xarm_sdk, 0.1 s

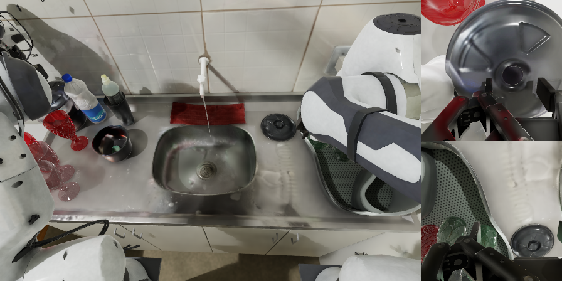R 352 -249 381, 9 -2 -100, 25 97 0, 88. L 617 708 346, 0 -5 -100, 10 99 -5, 55. Camera 2 -1 914, 55 8 -83, 4 -100 -7
right.set_servo_cartesian([352.3, -249.1, 381.4, -179.9, 5.1, 165.4])
right.set_gripper_position(848)
left.set_servo_cartesian([617.4, 707.6, 345.9, -177.2, 0.4, 174.4])
left.set_gripper_position(531)

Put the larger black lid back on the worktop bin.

right.set_gripper_position(850)
left.set_servo_cartesian([608.7, 709.9, 384.1, -177.2, 0.3, 174.8])
left.set_gripper_position(846)
